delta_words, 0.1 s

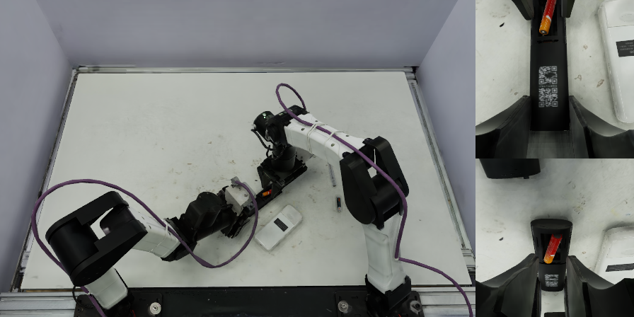R 89 911 455, 5 100 -5, 63 -7 -77, 28. L 10 928 390, 69 46 55, 62 0 -78, 40. Camera 947, 0 86 51, 100 0 0

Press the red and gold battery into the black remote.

R right 1 down 5 near 3 tipnear 1 open 1 L left 15 down 23 near 12 tipnear 3 tipleft 4 close 20
